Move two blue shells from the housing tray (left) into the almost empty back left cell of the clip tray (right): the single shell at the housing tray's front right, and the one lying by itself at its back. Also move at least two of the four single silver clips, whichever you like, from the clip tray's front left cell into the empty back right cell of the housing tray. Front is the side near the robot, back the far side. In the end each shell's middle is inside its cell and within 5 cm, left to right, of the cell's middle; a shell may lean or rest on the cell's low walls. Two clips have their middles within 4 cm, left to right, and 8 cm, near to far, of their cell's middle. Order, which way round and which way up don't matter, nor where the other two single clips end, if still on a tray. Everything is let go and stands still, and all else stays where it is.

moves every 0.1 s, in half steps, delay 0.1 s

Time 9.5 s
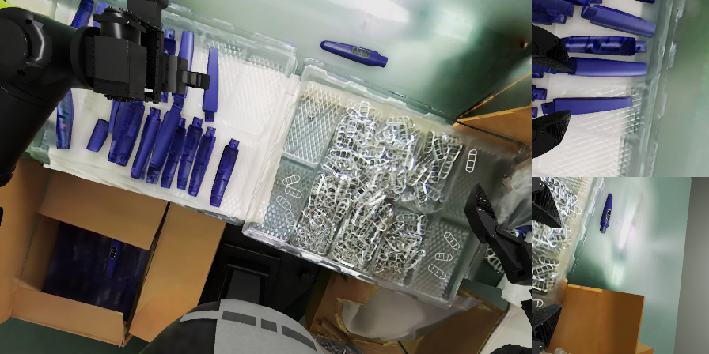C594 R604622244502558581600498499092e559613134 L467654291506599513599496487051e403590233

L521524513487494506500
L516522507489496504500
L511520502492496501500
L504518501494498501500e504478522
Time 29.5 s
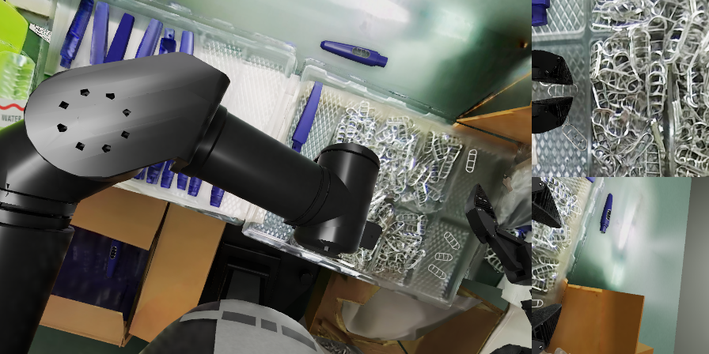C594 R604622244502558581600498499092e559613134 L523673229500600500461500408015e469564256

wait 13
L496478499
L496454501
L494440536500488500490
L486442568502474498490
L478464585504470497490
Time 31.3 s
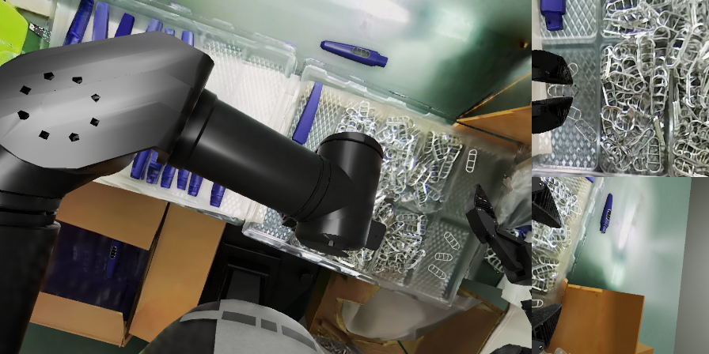C594 R604622244502558581600498499092e559613134 L520664233500600499470499405015e465560258

L477486579502474500490
L480496569500476500490
L480496573502476500490
L479496575502476500490
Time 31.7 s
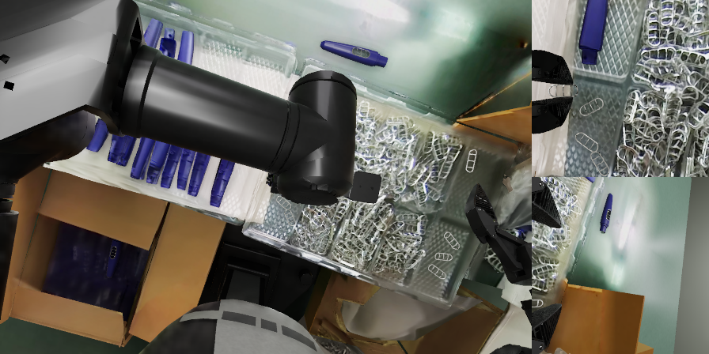C594 R604622244502558581600498499092e559613134 L515663247499600499487499401015e456557262

L479496575502478500490
L478494573502476498490
L479494575502476498490
L478496573502476500490e481482505
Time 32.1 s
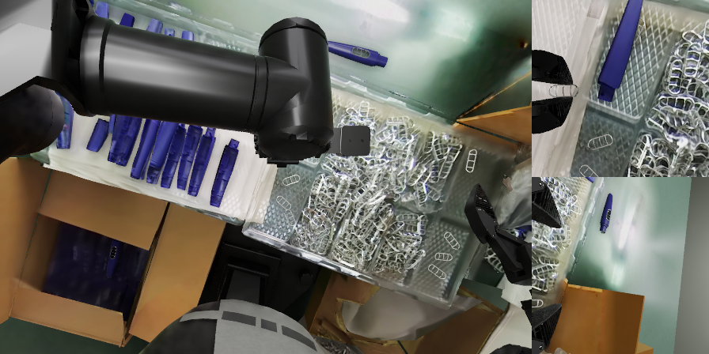C594 R604622244502558581600498499092e559613134 L510662261500600499503499400015e450555263

L480496573502476500490e487482504
L474496574502476500490
L475498576502476500490
L474500574500476500490
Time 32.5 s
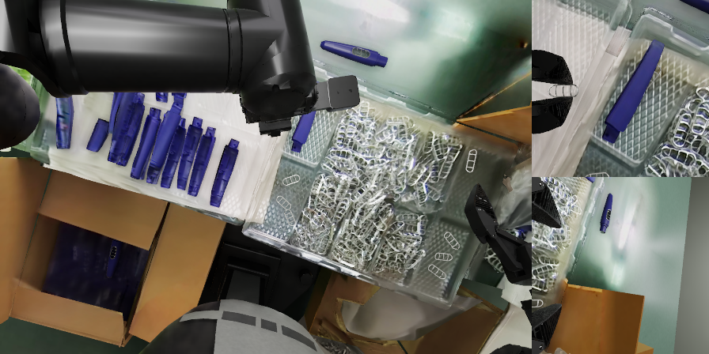C594 R604622244502558581600498499092e559613134 L506662275501600499519499402015e447554264

L474500574502476502490
L476500573502476502490
L487500543502486500490
L491512530502490500490
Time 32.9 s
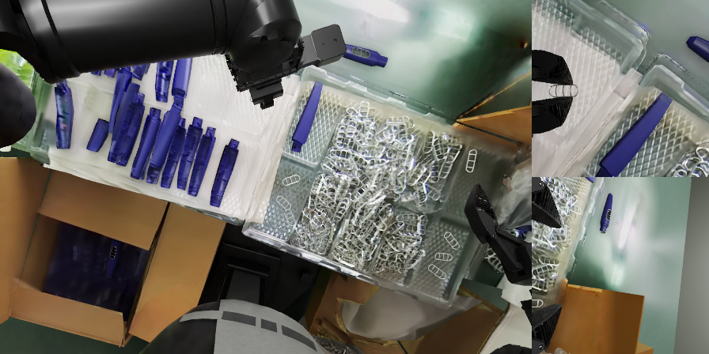C594 R604622244502558581600498499092e559613134 L502663287500600500533500406015e447554263

L492524526500488500490
L488528526500488502490
L492522522500490500490
L493516517500492500490
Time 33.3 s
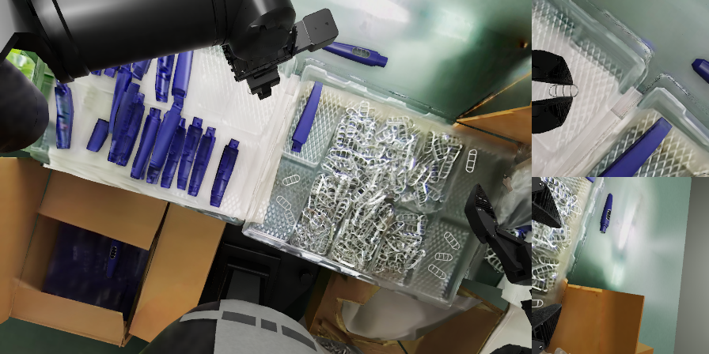C594 R604622244502558581600498499092e559613134 L500668291501600499540499408015e449556263

L494514511
L501514504
L502512500
L500512500
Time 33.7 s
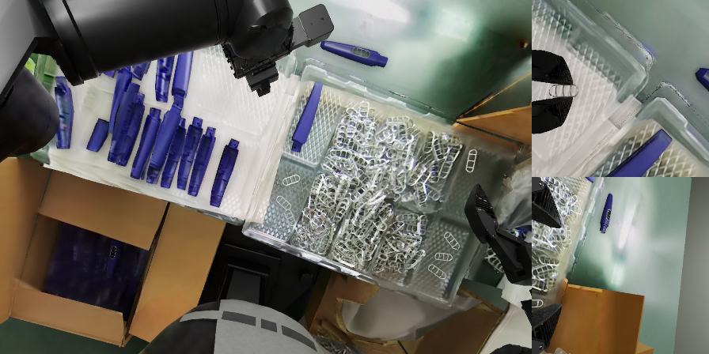C594 R604622244502558581600498499092e559613134 L500670293500600499542499409015e450558263

L498510502
L498510502
L500510502
L500506500
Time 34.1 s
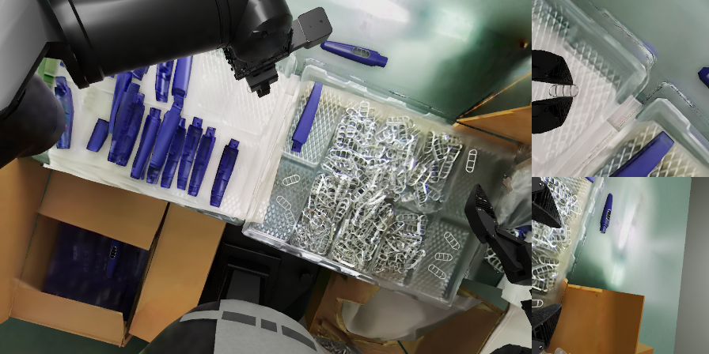C594 R604622244502558581600498499092e559613134 L500672293500600499542499409015e451559262

hold
hold
hold
hold
L500498502502500500537
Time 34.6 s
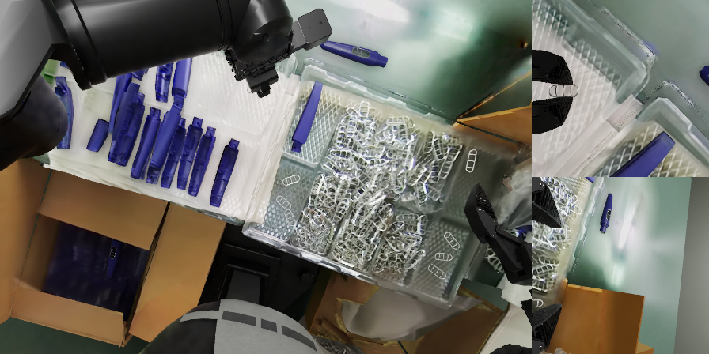C594 R604622244502558581600498499092e559613134 L500673293500600499542499409015e451559262

L500498500502500500537
L502472498500500500530
L501448496500500500513
L492444479502486498500
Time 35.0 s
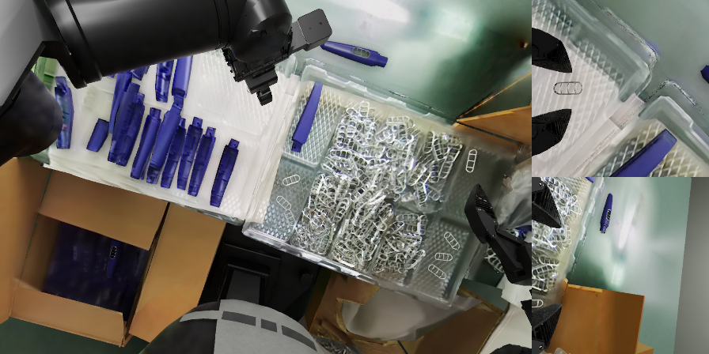C594 R604622244502558581600498499092e559613134 L499668292500600499542500409049e447558263

L482456454502474498500
L478472455498476500500
L481488449498478498500
L477496441500474498500
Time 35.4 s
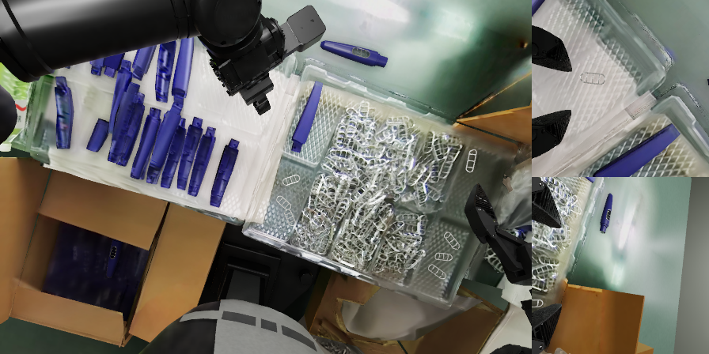C594 R604622244502558581600498499092e559613134 L496661283501600500558500418050e436557263

L471502438498476500500
L473502438500476502500e434528481
L472500432500474502500e429532476
L476502433498476498500
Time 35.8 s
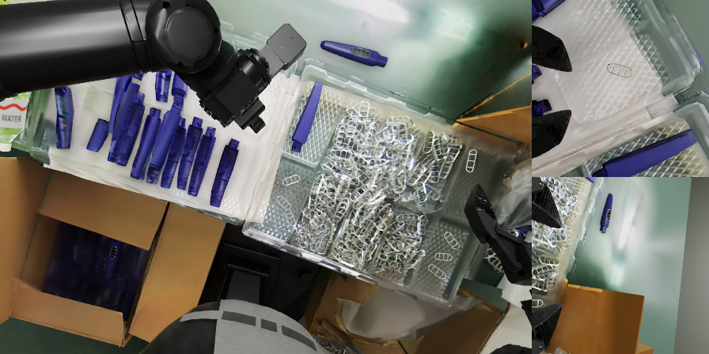C594 R604622244502558581600498499092e559613134 L491662271500600501573501431050e423561260

L477500437498476498500
L472498434500474500500
L475500437498478500500
L477500437498478500500
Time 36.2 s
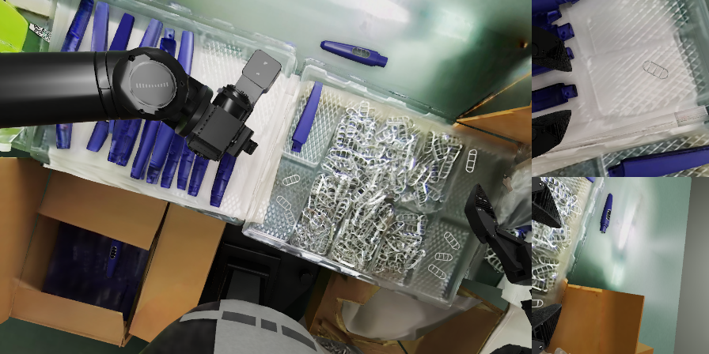C594 R604622244502558581600498499092e559613134 L486662259500600500584500446050e412565255

L478498445500478500500
L478500445498482500500
L481500459500484500500
L490498475500492500500
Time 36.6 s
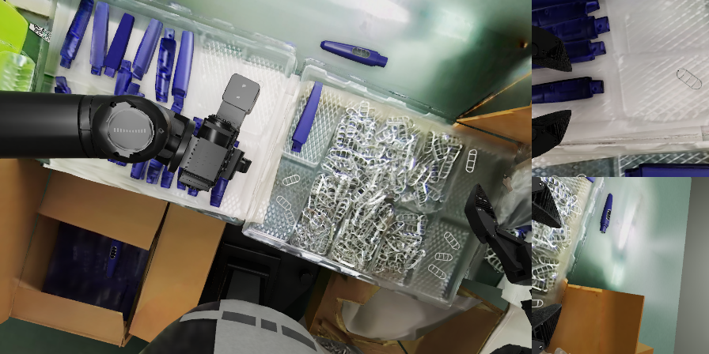C594 R604622244502558581600498499092e559613134 L482662250501600501591500459050e405567251

L490502479498494500500
L491506483500492500500
L489508482500492502500
L491508481498494502500
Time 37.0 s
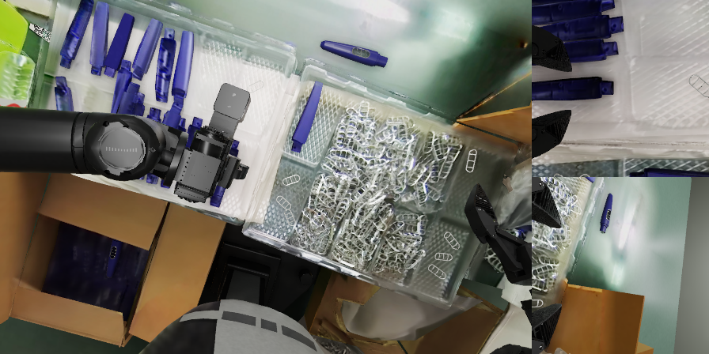C594 R604622244502558581600498499092e559613134 L481663247501600500593499464050e402568249

L493506483498496500500
L492504487500496500500
L492504487500496500500
L494504487500496502500e498492502
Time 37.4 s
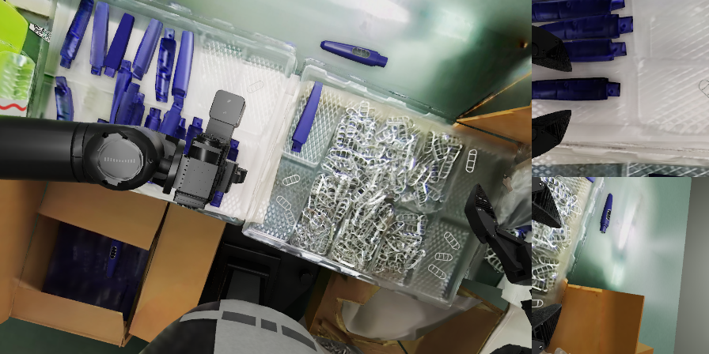C594 R604622244502558581600498499092e559613134 L480664245501600500594499467050e401569248

L494504487500496502500e501492504
L496500490
L497500496
hold
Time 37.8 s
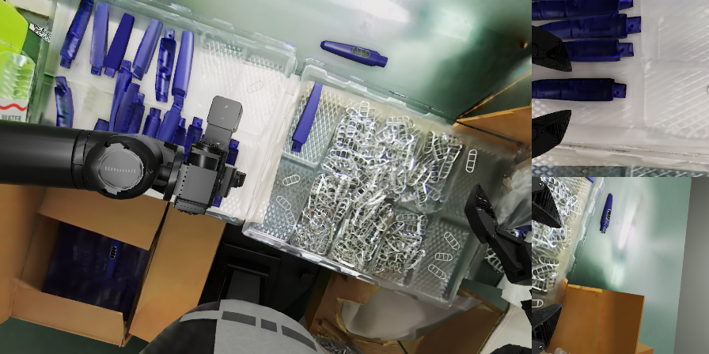C594 R604622244502558581600498499092e559613134 L480665243501600500595499469050e401569248

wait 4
L496512499
L497522496
L497526492
L499520494
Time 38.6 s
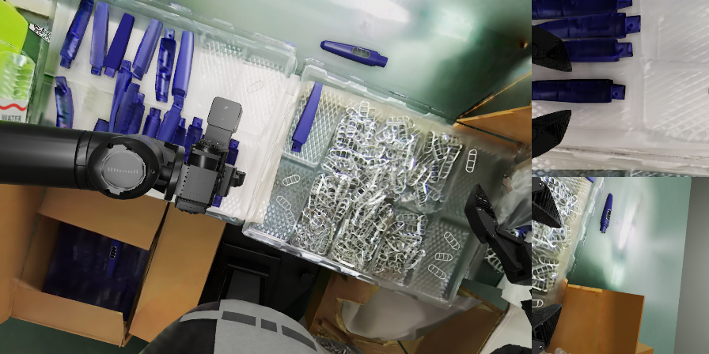C594 R604622244502558581600498499092e559613134 L479668243500600501595500468050e401569248

L499514496
L500512498
L500512498
L500512498
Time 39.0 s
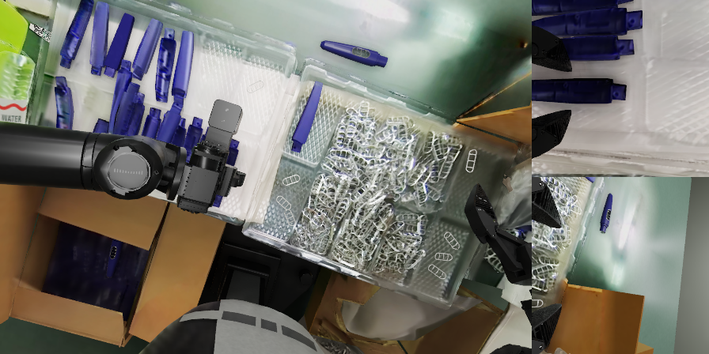C594 R604622244502558581600498499092e559613134 L479670243500600501595500469050e402570248

L502512498
L502512498
L499510496
L500506498
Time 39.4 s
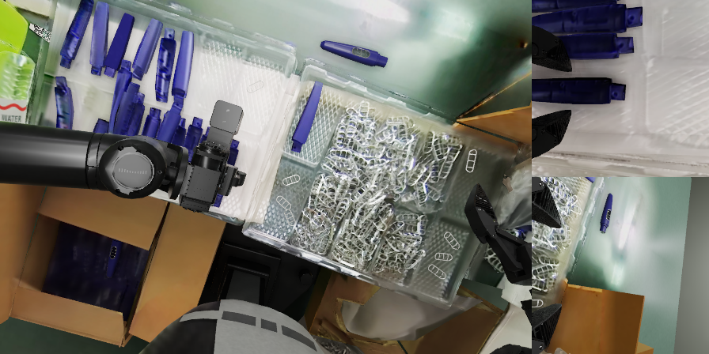C594 R604622244502558581600498499092e559613134 L479672243500600501595500468050e402571248

L500504498
hold
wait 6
L500500500500498500466
L500500500500498500466
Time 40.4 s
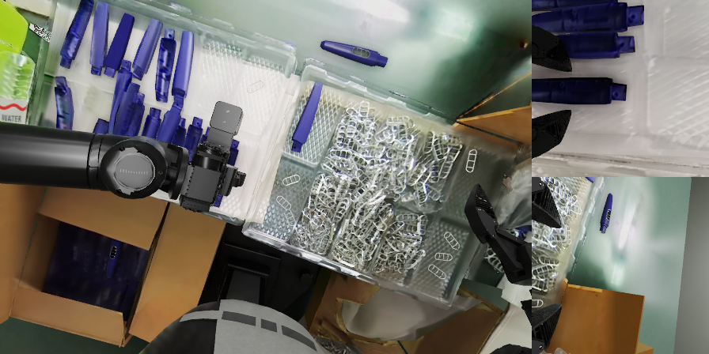C594 R604622244502558581600498499092e559613134 L479673242500600500595500469043e402571247

L500500500498500500474
L500500500498500500485
L500500500500500500485
L500500500500500500485
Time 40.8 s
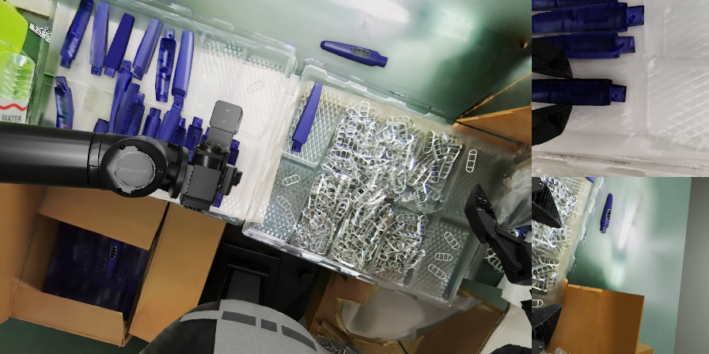C594 R604622244502558581600498499092e559613134 L479673242500600500595500469032e402571248

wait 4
L502472500
L504444501
L532442519
L554456531
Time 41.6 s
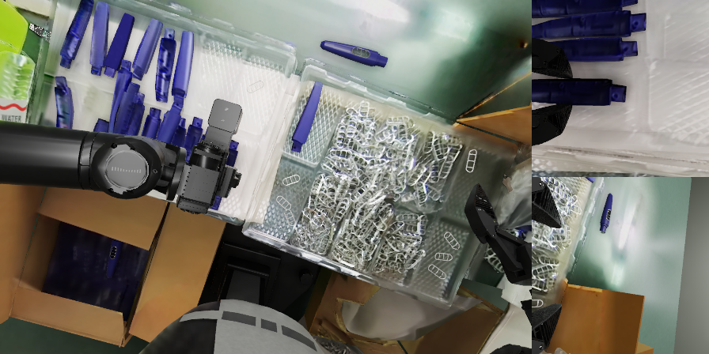C594 R604622244502558581600498499092e559613134 L481665242499600499595500469032e404569249

L563462534
L563476538
L568490541
L570498538
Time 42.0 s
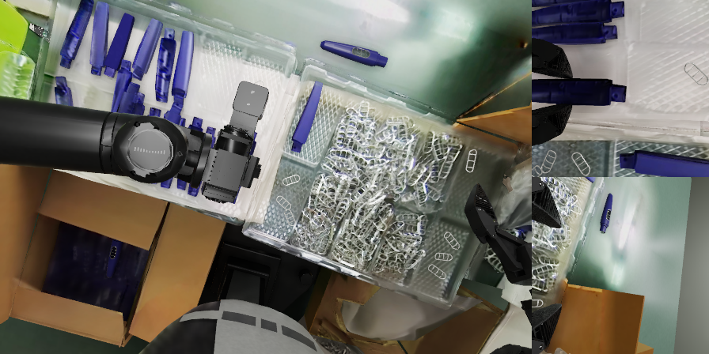C594 R604622244502558581600498499092e559613134 L493661249500600499595500469032e412569254

L548498528502502500490
L546496529e548486520
L557498533e561484522
L568496539
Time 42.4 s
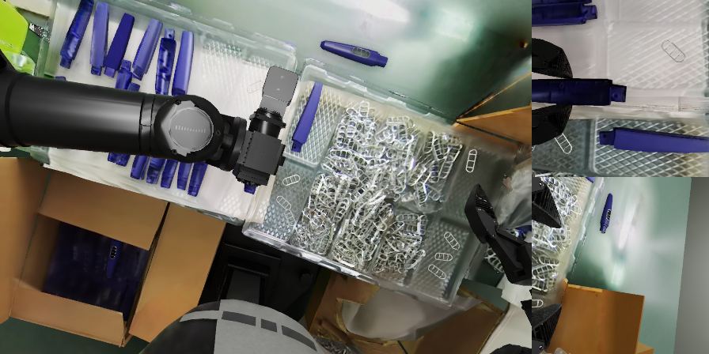C594 R604622244502558581600498499092e559613134 L504661254500600499595500468032e423569258

L545498527
L548498528
L559498532502502500490
L571496536
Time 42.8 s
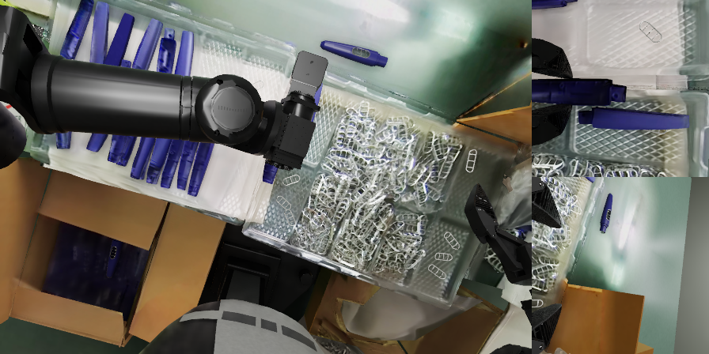C594 R604622244502558581600498499092e559613134 L515661259500600500595500467032e435568260

L549496526
L548496528e551486503
L559498532e565488501
L568498539
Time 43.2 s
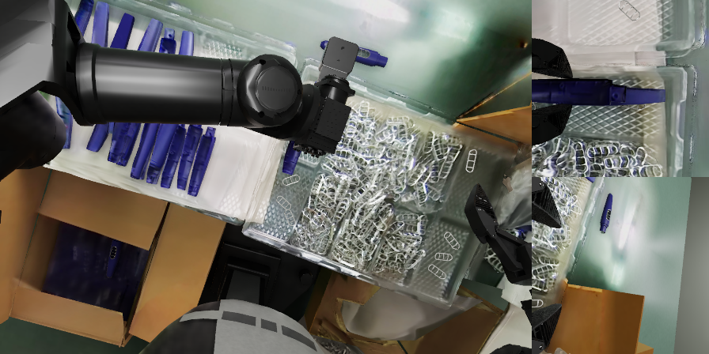C594 R604622244502558581600498499092e559613134 L526661265500600500594500467032e447567260

L545500527
L536512522500500498490
L534524520
L529528517
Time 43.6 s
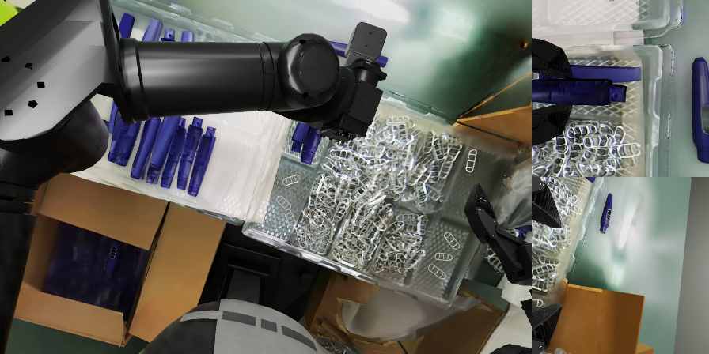C594 R604622244502558581600498499092e559613134 L535663270501600499594499467032e458567258

L524524512
L518518511
L509518506e520520486
L503518504e508522488
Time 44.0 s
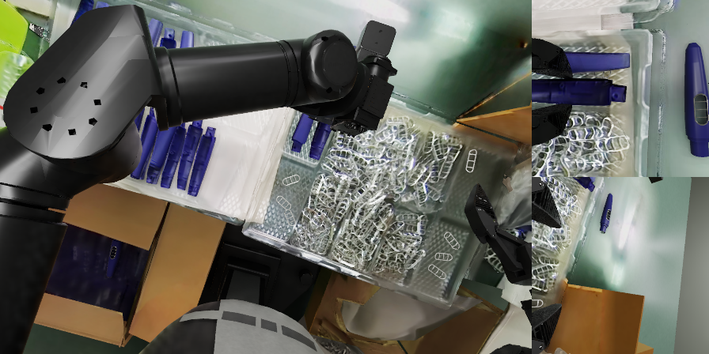C594 R604622244502558581600498499092e559613134 L538667272501600500594500466032e464569256

L502516498
L502510500
L502510500
L500512500
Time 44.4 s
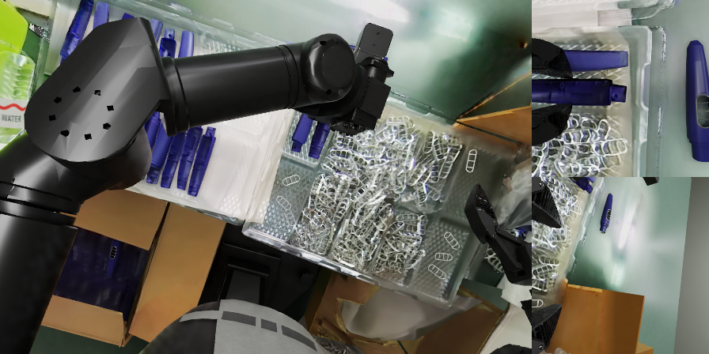C594 R604622244502558581600498499092e559613134 L539670272501600500594499467032e465571254

L500512500
L498510502
L500506500
hold
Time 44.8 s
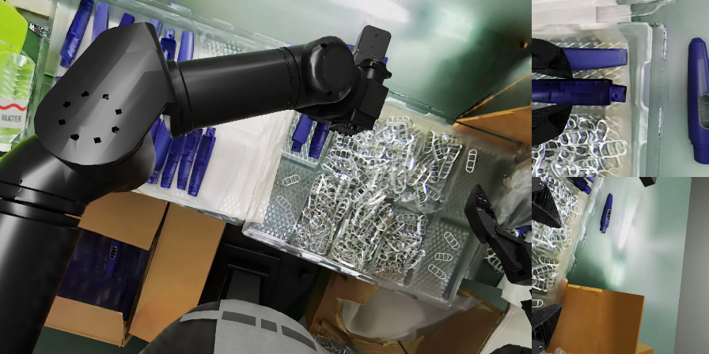C594 R604622244502558581600498499092e559613134 L539672272501600499594499467032e466572254

hold
hold
hold
L500500500500502500514
L500498500500502500508
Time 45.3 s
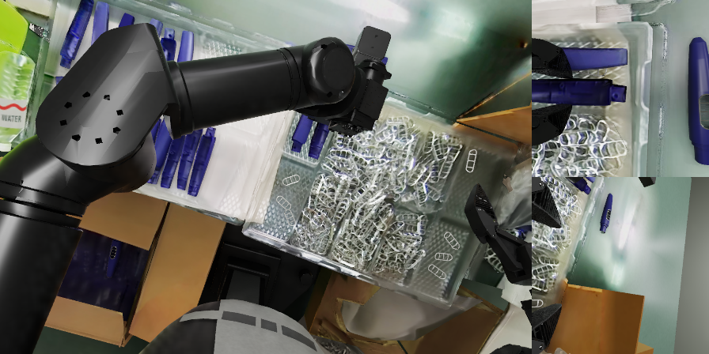C594 R604622244502558581600498499092e559613134 L539672271501600499594499467033e466572254

L500476500502500502506
L498454500
L495448483500516498500
L484454468500528498500
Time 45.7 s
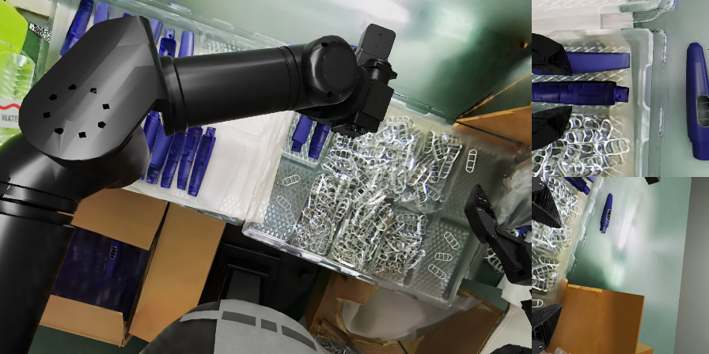C594 R604622244502558581600498499092e559613134 L538666270500600500593500463039e463570256

L476472456500534498500e466494512
L473484452500538500500e469500508
L472492446498536500500
L476496443498536498500
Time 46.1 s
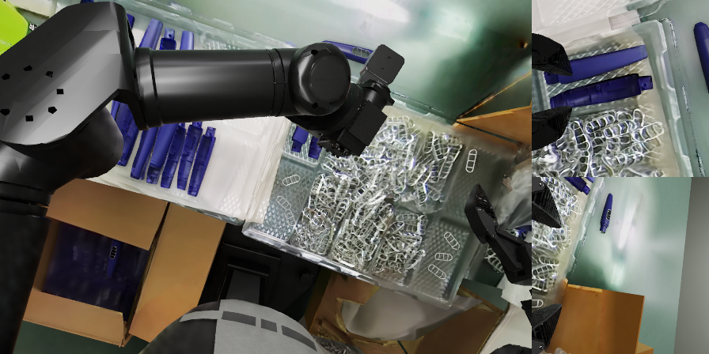C594 R604622244502558581600498499092e559613134 L532662260500600500581500441039e457569258

L472498446500538500500
L471498448500538500500
L472498446500536500500
L471498450500534500500
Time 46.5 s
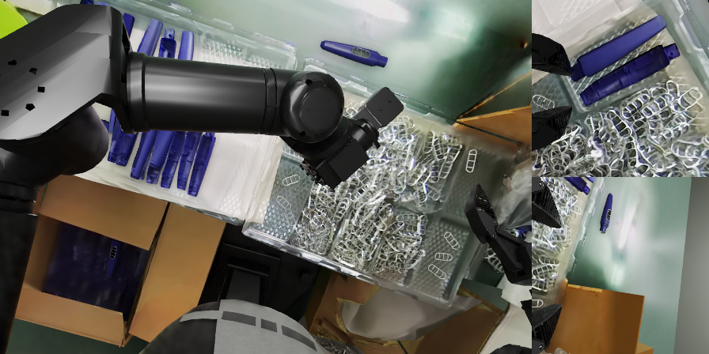C594 R604622244502558581600498499092e559613134 L527662250500600500563500422039e454568259

L482498467500522500500
L483500475500518500500
L483500473500522500500
L483500471500522500500
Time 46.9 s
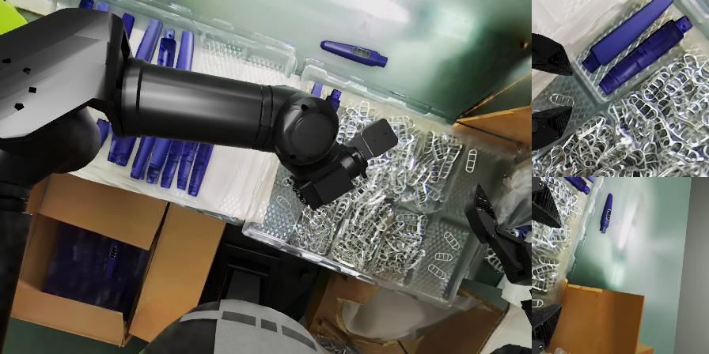C594 R604622244502558581600498499092e559613134 L523662243500600500549500413039e453568259

L488500480500516500500e493512497
L491504483500512500500e495514495
L493506485498510500500
L494506487498510500500
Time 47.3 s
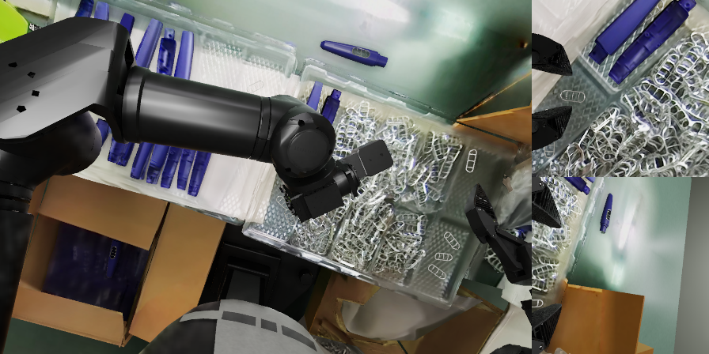C594 R604622244502558581600498499092e559613134 L521663239500600500540500408039e452570259

L494506491500508500500
L494506489500506500500
L496506487500508500500
L494506489500508500500
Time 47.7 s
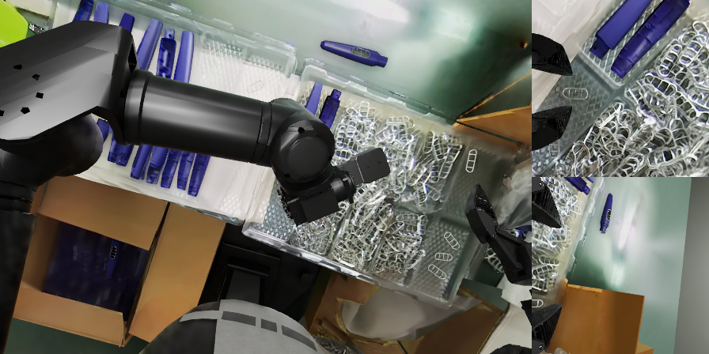C594 R604622244502558581600498499092e559613134 L520664238500600500536500407039e452570258

L496504490498506500500
L497502492
Le497510496
Le497510496
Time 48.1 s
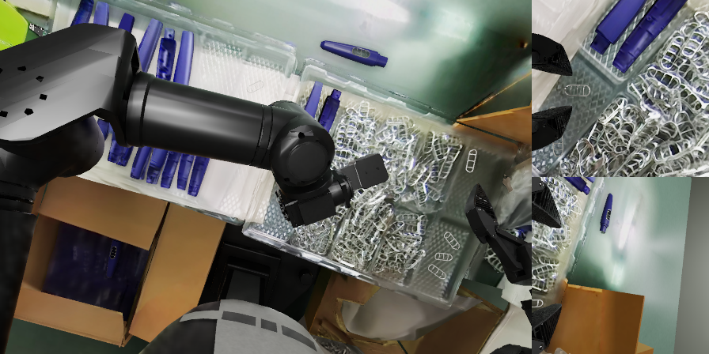C594 R604622244502558581600498499092e559613134 L520664237500600500533500406039e452571258

hold
hold
hold
hold
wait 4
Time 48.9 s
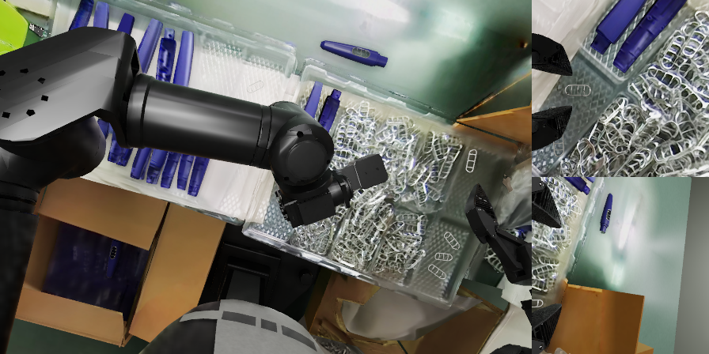C594 R604622244502558581600498499092e559613134 L520664237500600499533499406039e452572258

L498514500500502500491
L498526500500504500491
L497526496500504500493
L497522496
L497514496
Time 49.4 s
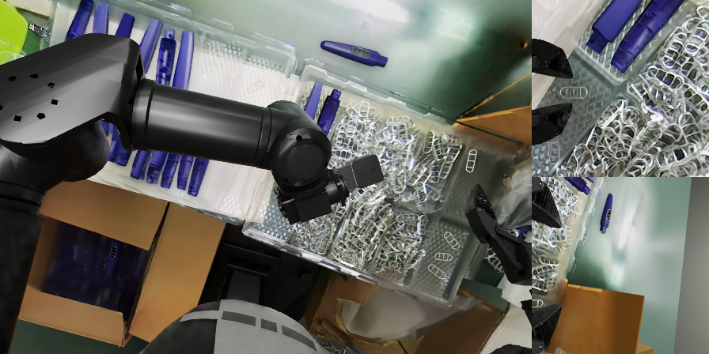C594 R604622244502558581600498499092e559613134 L519669238500600500532500405031e452574257

L499512496
L499512496
L499512494
L499512496e499518492
